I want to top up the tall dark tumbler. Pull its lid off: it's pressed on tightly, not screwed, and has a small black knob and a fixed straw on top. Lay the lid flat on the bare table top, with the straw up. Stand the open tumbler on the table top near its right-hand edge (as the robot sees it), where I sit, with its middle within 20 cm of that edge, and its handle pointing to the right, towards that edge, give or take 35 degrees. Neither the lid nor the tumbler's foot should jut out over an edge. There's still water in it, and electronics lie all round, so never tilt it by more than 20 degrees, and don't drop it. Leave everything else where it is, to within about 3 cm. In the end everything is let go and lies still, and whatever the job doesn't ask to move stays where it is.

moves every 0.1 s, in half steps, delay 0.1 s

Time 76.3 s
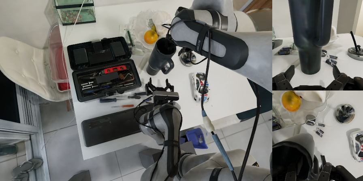C571 R570662350500600499598500478048e584548241 L563702335502523597600500498090e520644178

R500500500500500500460
R500500500500500500462
R500500500500500500471
R500500500500500500480
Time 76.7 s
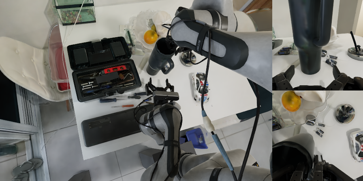C571 R570662350500600499598500478010e584548241 L563702335502523597600500498090e520644178

R500500500500500500490
R500500500500500500493
R500500500500500500493
R500500500500500500493
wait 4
R500488500
R500478500
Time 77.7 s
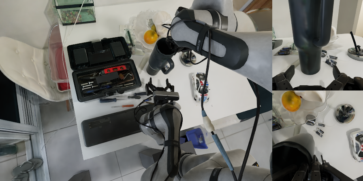C571 R570662350500600499598500478007e584548240 L563702335501523597600500498090e520644178

R500460500
R500442500
R500432500
R500422506
R499428511
R499438514
